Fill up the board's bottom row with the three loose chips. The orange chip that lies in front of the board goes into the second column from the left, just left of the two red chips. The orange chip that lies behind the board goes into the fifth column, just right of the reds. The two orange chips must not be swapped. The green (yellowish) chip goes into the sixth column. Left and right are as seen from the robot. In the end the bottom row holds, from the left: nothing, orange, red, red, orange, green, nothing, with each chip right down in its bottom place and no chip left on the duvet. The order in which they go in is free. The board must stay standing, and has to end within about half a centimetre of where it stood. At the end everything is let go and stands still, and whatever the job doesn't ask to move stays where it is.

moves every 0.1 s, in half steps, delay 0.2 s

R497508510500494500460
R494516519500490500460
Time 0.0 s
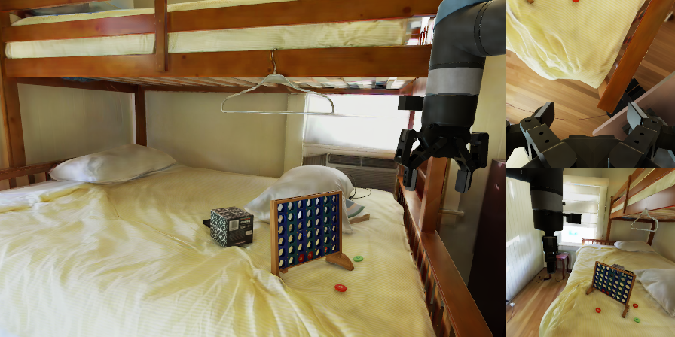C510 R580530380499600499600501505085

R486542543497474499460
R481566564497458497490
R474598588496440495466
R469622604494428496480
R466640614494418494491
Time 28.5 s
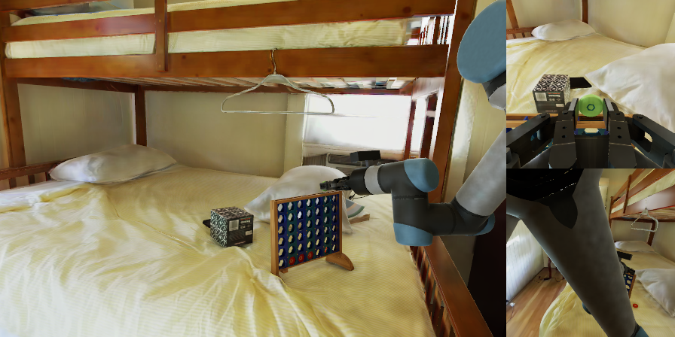C510 R558551477448531580584500554029

R500506500
R503504501
R503506501
R503506501
R503506503
R503506503
R503506503
R503506503
R503504501
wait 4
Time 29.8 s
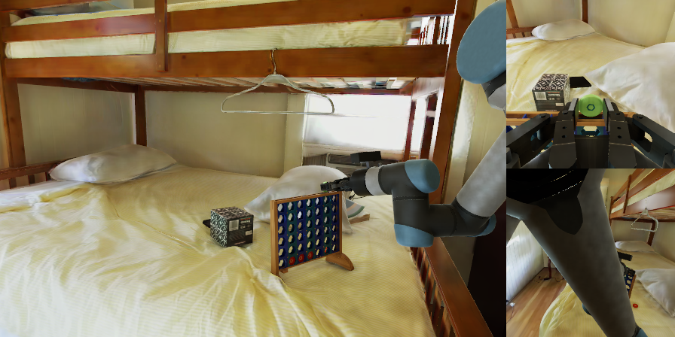C510 R558552477449531580584500554029

R498500501
R497502499
R497504499
R497506499
R497506499
R497508499
R497508499
R497508499
R497506499
R499504498
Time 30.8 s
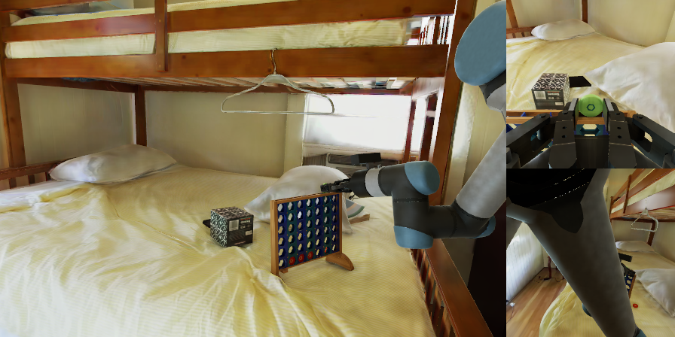C510 R558553477449531580584500554029

hold
hold
hold
R497500499500500500514
R497500499500500500507
R497500499500500500507
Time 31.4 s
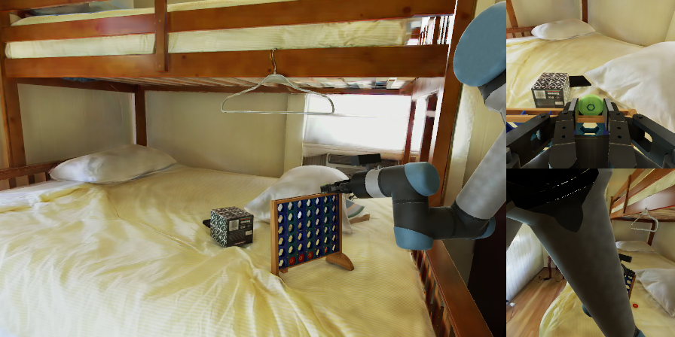C510 R558554477449531580584500554029

R497500499500500500507
hold
hold
hold
hold
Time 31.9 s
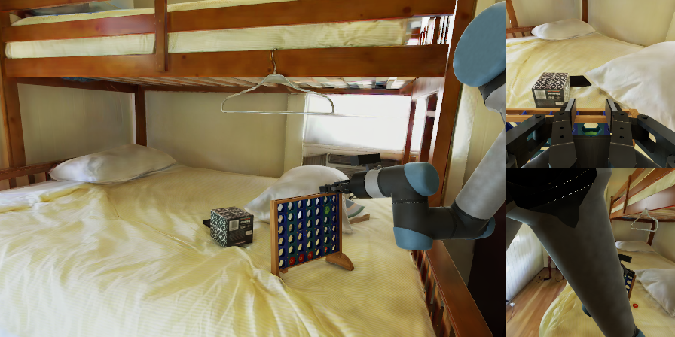C510 R558554477449531580584500554036

hold
hold
hold
hold
hold
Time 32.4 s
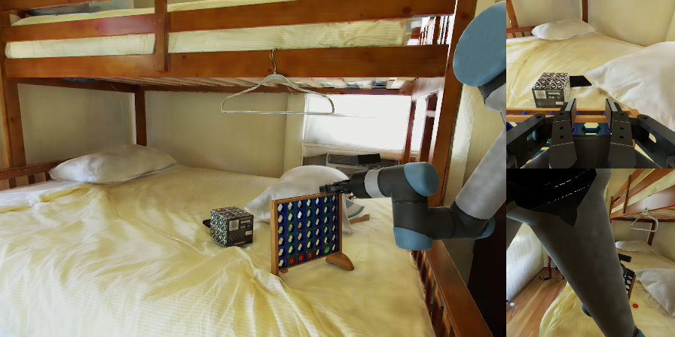C510 R558554477449531580584500554036

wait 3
R504492499
R507486495498502501500
R530468502486512507500
R552452509475520513500
R579458536459532523500
R600468560447542530500
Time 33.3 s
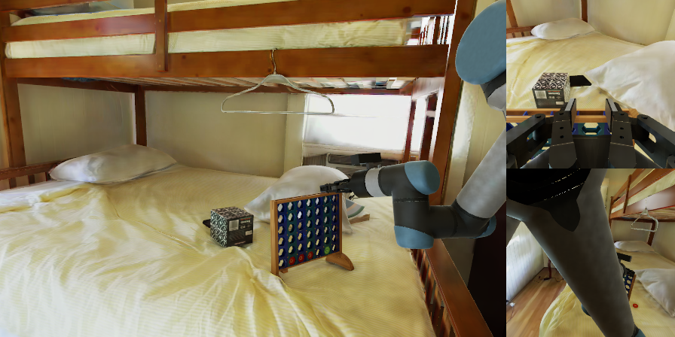C510 R559553477449532580585502553036

R606494581435550532500
R606516594427556535500
R594540596423558534500
R583558596422560532500
R567576586421562528500
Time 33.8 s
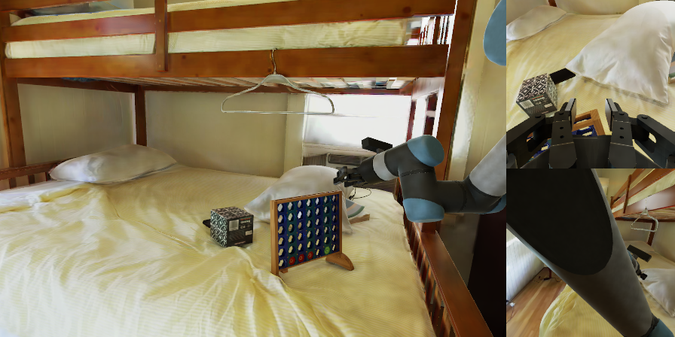C510 R572551486461549578592527530036

R554590580418562527500
R539604569418564525500
R525616559417566523500
R510624545418566521500
R496632536418568519500
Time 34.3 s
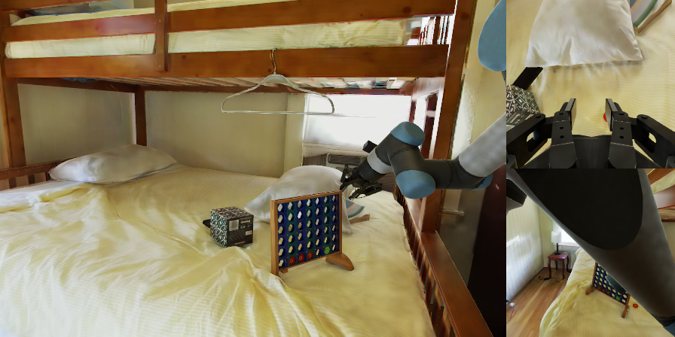C510 R581563498473574562588544485036

R478640523421568516500
R466644512420568514500
R456644501426564512500
R450642492431562510500
R452626490443552508500
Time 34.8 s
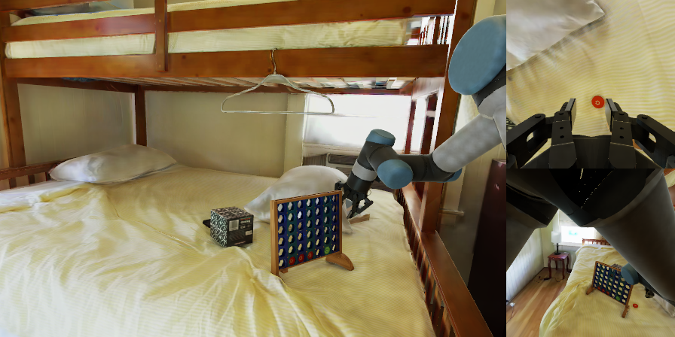C510 R580584503482593533570536438036

R455612488453544506500
R464586489467532503500
R474564492478524504500
R482540496486514503500
R489522500492508501500
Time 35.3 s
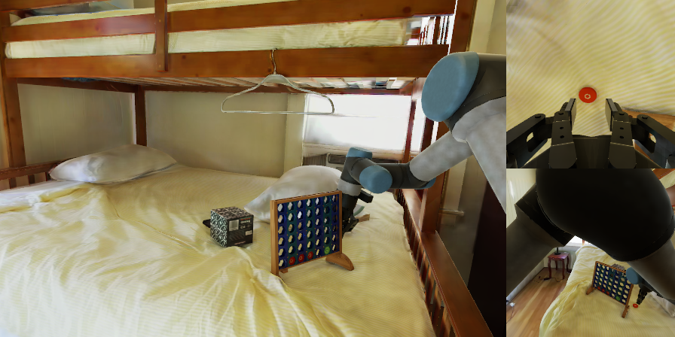C510 R574602502484598510549517415036

R494510500
R496504501
hold
hold
hold
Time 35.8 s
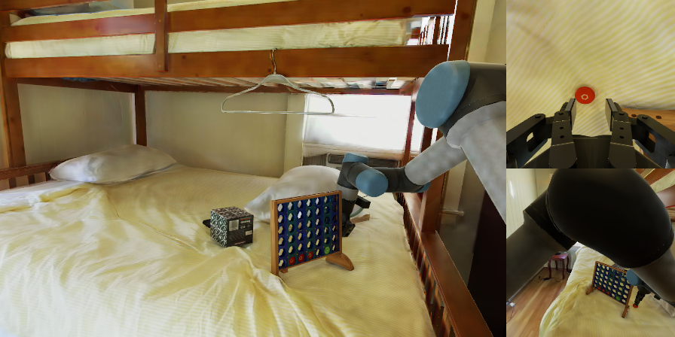C510 R572606501483598506545513412036

hold
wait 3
R495512504499504503500
R492524507498508505500
R485538512496510506500
R482548515496514508500
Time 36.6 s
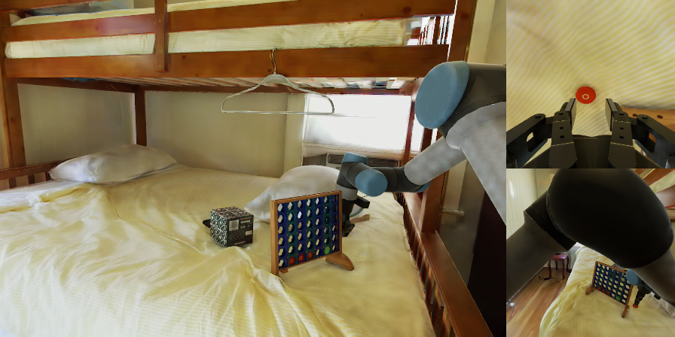C510 R572607501483598506545513411036

R483546512498510505500
R486542509499508504500
R489534506
R493526505
R497516503
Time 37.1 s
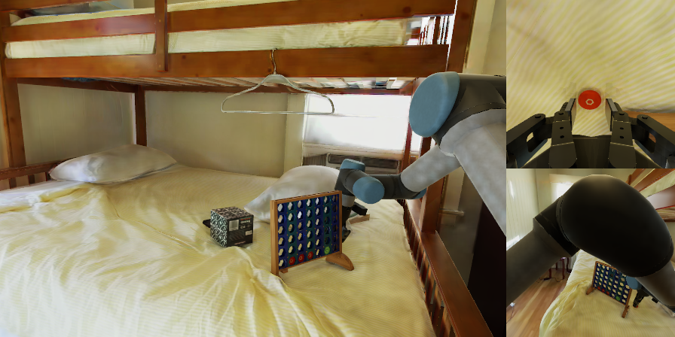C510 R570613503481598505540512409036

R497510503
R498504501
hold
hold
hold
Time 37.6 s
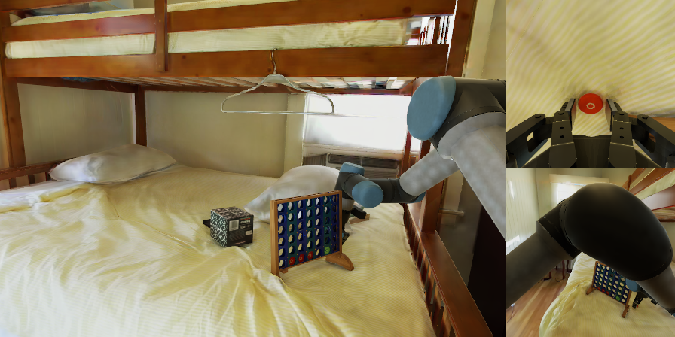C510 R569615503481598505539513409036

R500500500497500499500
R500500500495500498500
hold
hold
hold
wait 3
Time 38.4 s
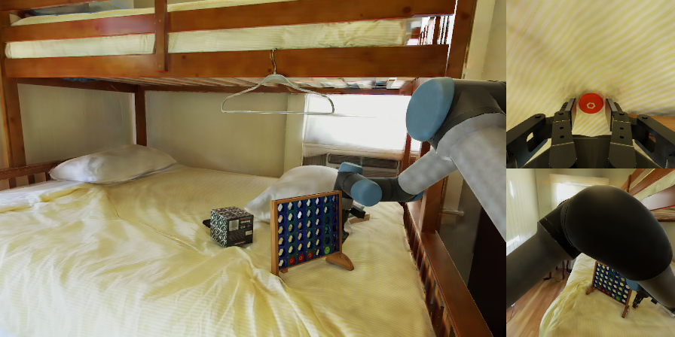C510 R569615503481598503539510408036

hold
hold
R500500500501500502464
R500500500501500502464
R500500500501500502464
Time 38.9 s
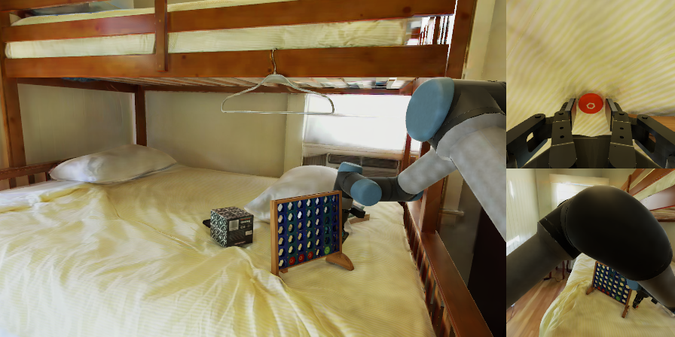C510 R569615503482598503539510408036

hold
R502500499500500500472
R502500499500500500472
R502500499500500500472
hold
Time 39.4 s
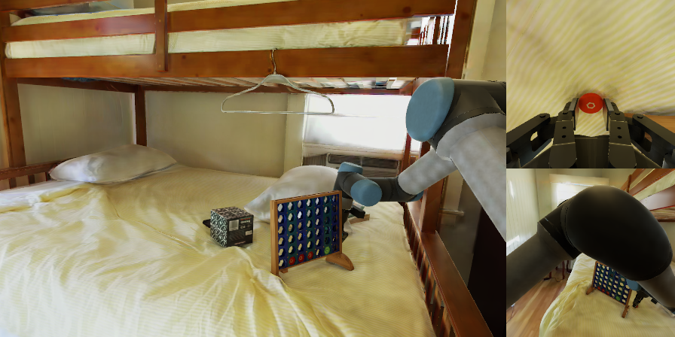C510 R569615504481598503539511409029

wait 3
R506492498502498499490
R508482497504496499490
R524458491511486496490
R541436485520476495490
R565412473533462492490
R582396462543450491490
R590386449554440489490
R593380439561432487490
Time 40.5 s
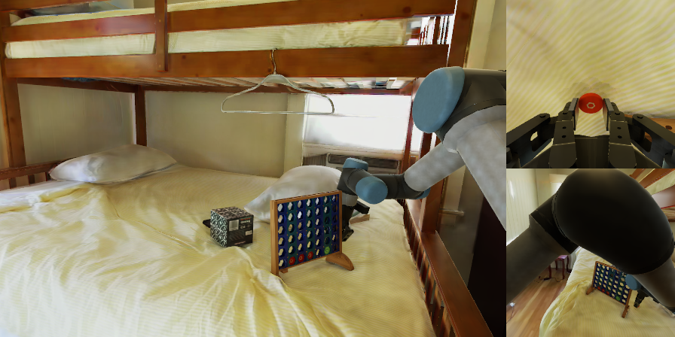C510 R573610502482598509547517414029

R581378429567428486490
R570378422573426484490
R548378415576426481490
R529378409578428481490
R502378406579430478490
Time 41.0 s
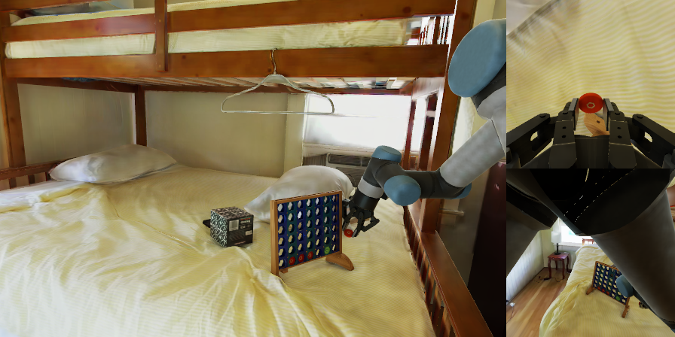C510 R585593492480592533575536444029

R478378402580432475490
R448378402579434472490
R425378404578438470490
R399382409576440469490
R380384413573442467490
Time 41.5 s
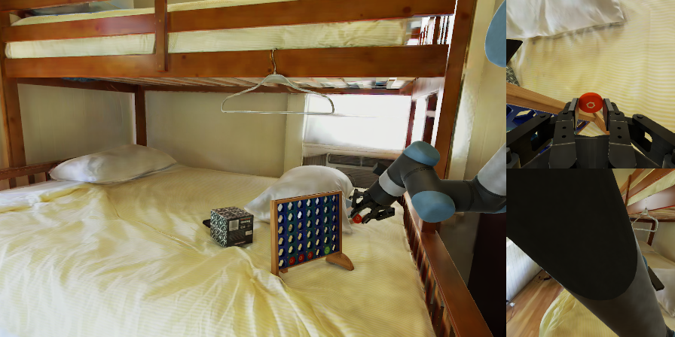C510 R585576479472576559591540491029

R370390423571442468490
R368394433569444467490
R386408449562448471490
R406420462554454474490
R432438476542462481490
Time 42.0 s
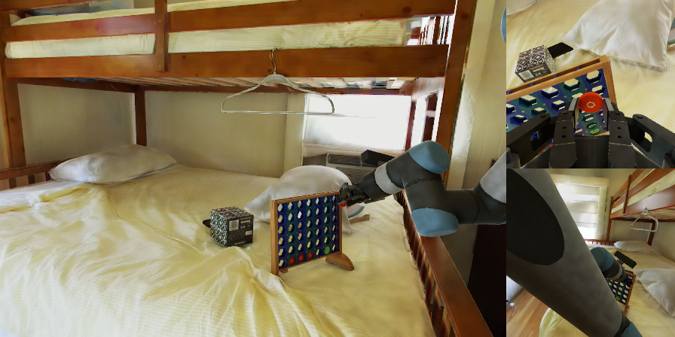C510 R567559467463556574593520532029

R454456485531472487490
R471474491520482491490
R483484495511488496490
R490492497506494498490
R496496499
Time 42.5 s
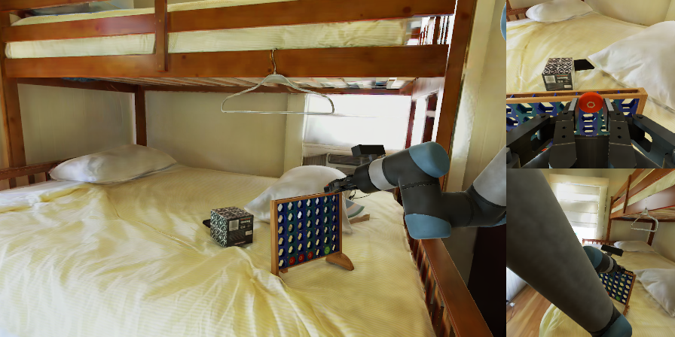C510 R558551463453544577586502551029

hold
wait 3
R493502511
R487504522502500499490
R477506536
R468508548504500501490
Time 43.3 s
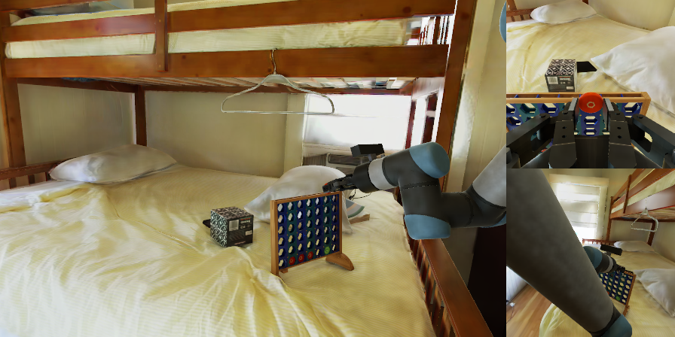C510 R557550463452543577585501553029

R466510548
R467510546
R476508534
R483508523
R488504515
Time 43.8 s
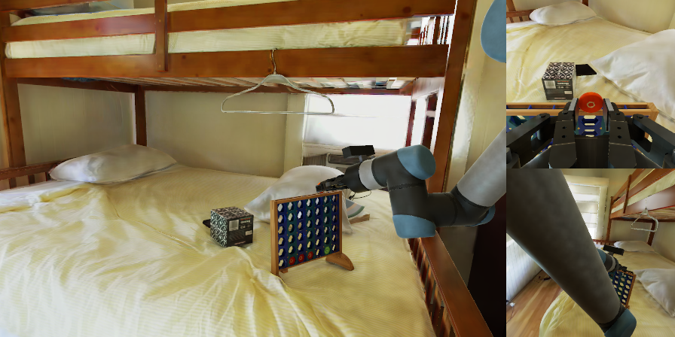C510 R553551469452541577585500553029

R492502507
R495500504
hold
hold
hold
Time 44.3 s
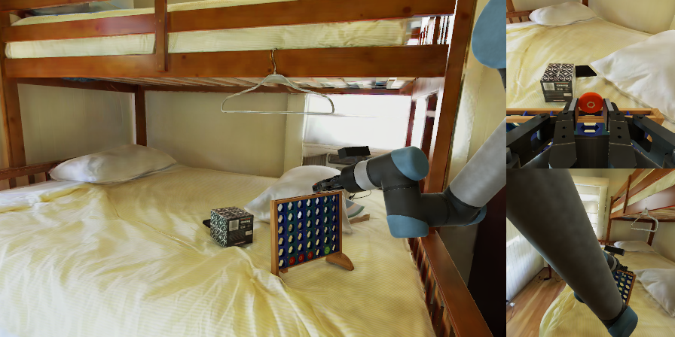C510 R551552472452541577585500553029

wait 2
R500502500
R501504497
R501506497
R501506497
R501508497
R501510497
R501510497
R501508497
R501506497
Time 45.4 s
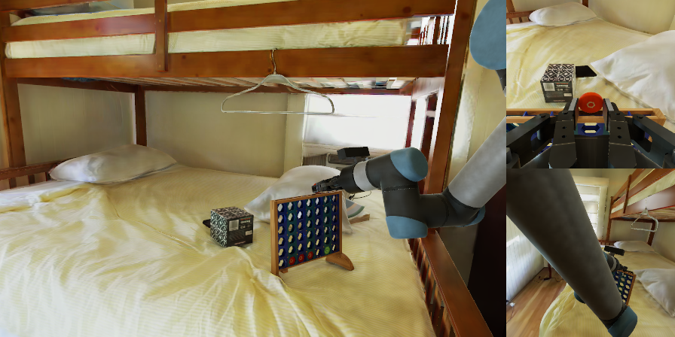C510 R551553472452541578585500553029

R501506497
R501504497
R501504497
R500500500
hold
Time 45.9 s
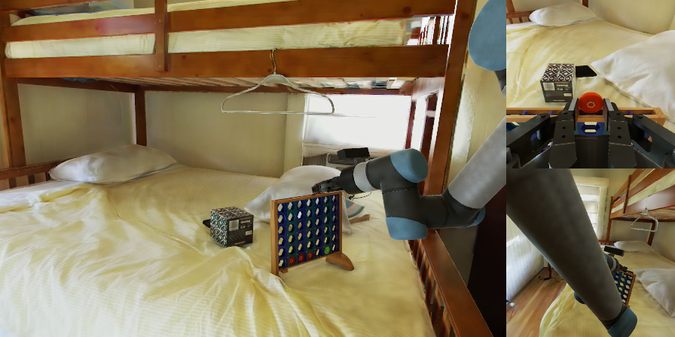C510 R551553472452540578585500553029

R501498502
R501496502
R499494503
R499492503
R499490503
R499490503
R499490503
R499492503
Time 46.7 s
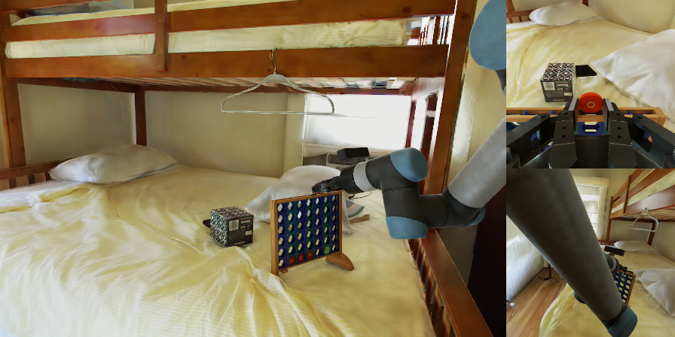C510 R551553472452541577585500553029

R499492503
R499492503
R501492502
R500494500
R500496500
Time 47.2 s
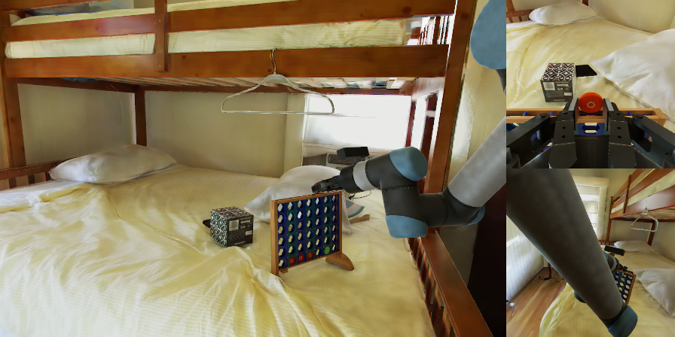C510 R551553472452541577585500553029

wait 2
R500504500
R501504497
R503502497
R503504497
R503504497
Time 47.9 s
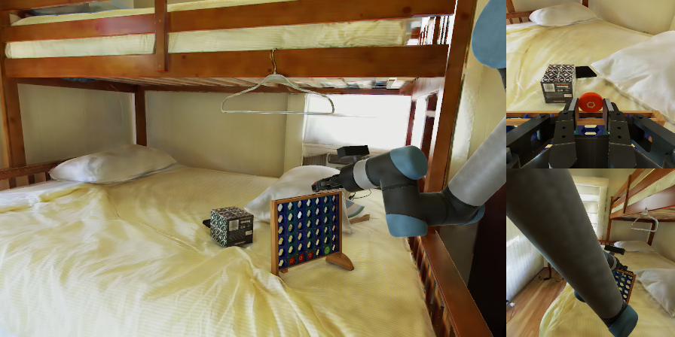C510 R551552472452541578585500553029

R503504497
R503504497
R503504497
R503504497
hold
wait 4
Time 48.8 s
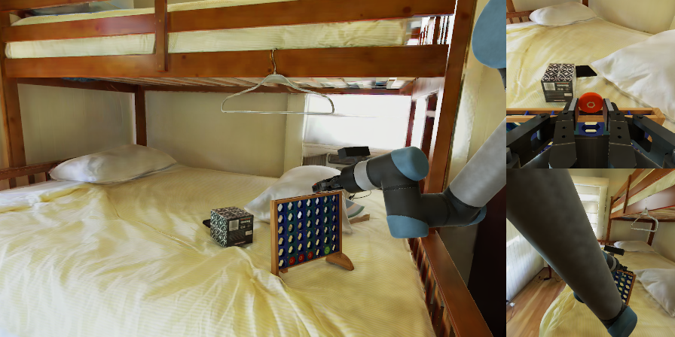C510 R551552471452541578585500553029

hold
R499500503
R499502503
R499504503
R499506503
R499508503
R499510503
R498508501
R498508501
R498506501
R498506501
R498506501
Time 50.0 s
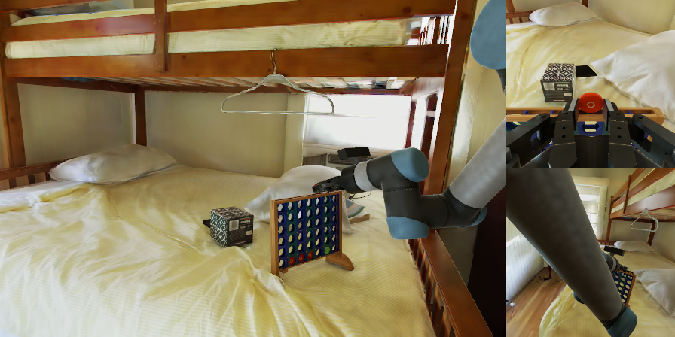C510 R551553472452541578585500553029

R498504501
hold
hold
hold
hold
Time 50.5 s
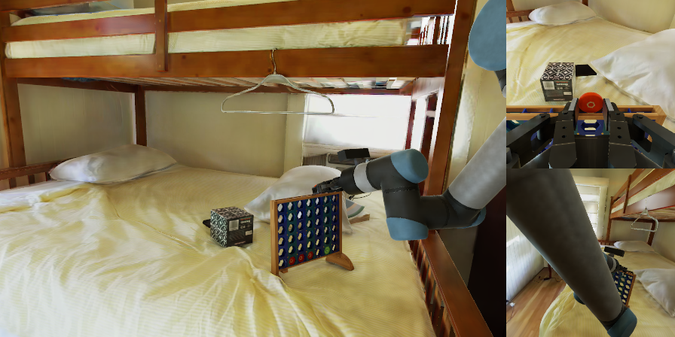C510 R551554472452541578585500553029

R500498500502500499514
R500498500502500499507
R500500500500500500507
R500500500500500500507
hold
hold
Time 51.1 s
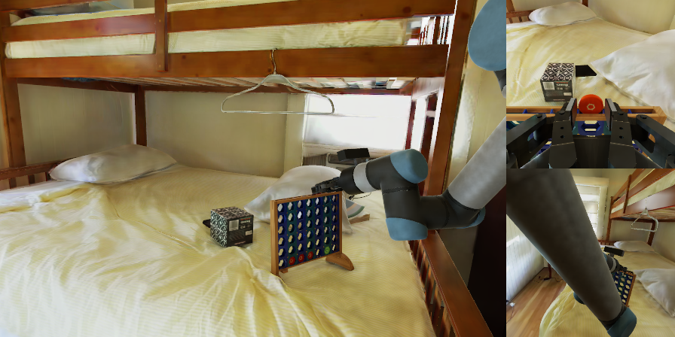C510 R551553472452541578585499553035

hold
hold
hold
hold
hold
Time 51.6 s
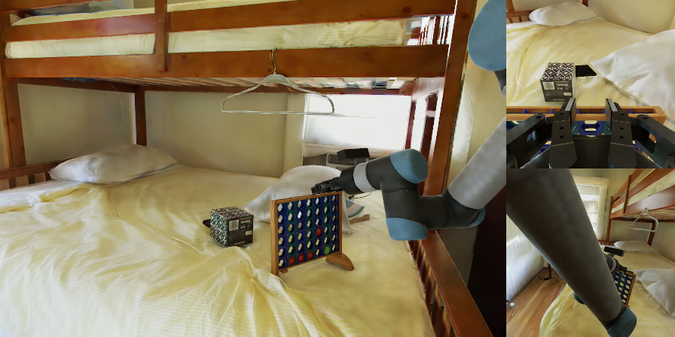C510 R551553472452541578585499553036

hold
hold
hold
hold
hold
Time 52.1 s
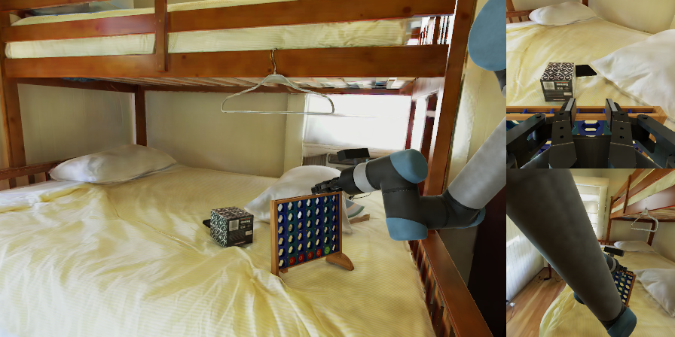C510 R551553472452541578585500553036

R504494494
R509490488497500499500
R524482453484500491500
R537478421471500485500
R554484379458498477500
R567492349447498470500
R568496346448498468500
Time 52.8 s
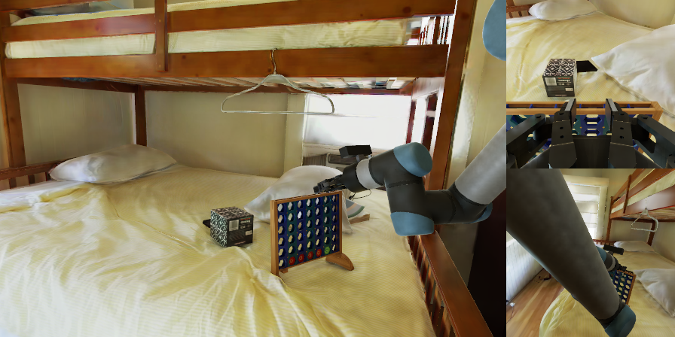C510 R553552467453546575585500553036

R569496354450498467500
R556496382460498472500
R544496410468498477500
R530498442480498486500
R521498465488498491500
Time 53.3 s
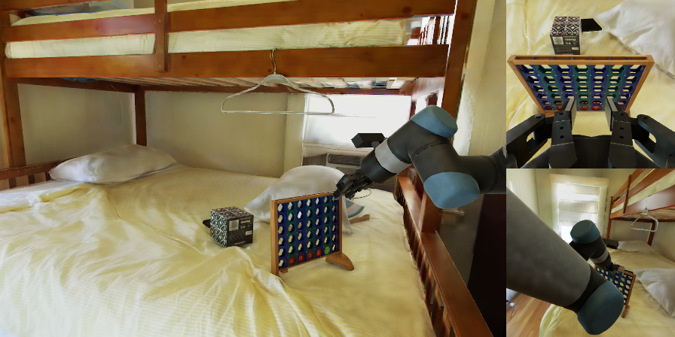C510 R562550447461570560584501554036

R512500481494500496500
R509500490
R506502494
R505502496
R503502497
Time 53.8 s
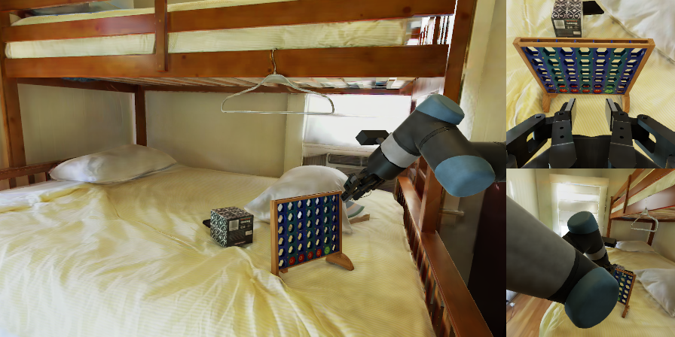C510 R564550442464576554584501555036

hold
hold
hold
hold
hold
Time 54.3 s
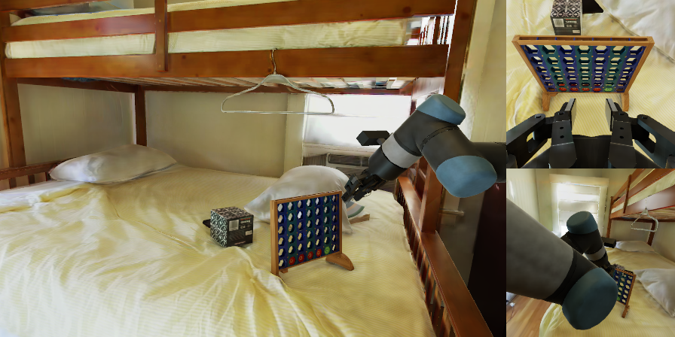C510 R565550441465576554584500554036

hold
hold
hold
hold
hold
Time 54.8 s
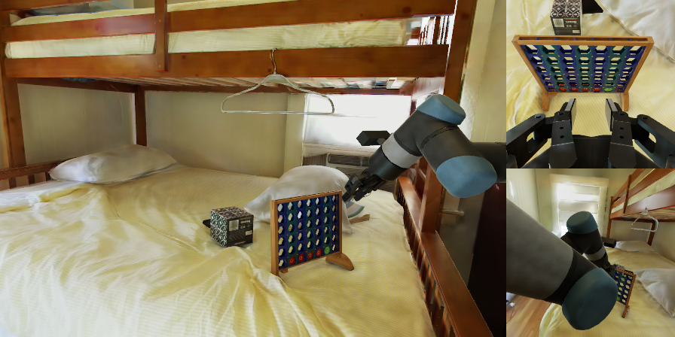C510 R565550441465576554584500554036

hold
hold
hold
hold
hold
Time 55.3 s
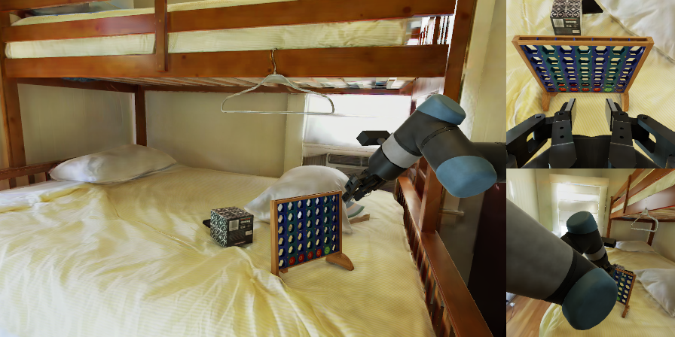C510 R565550441465576554584500554036

done
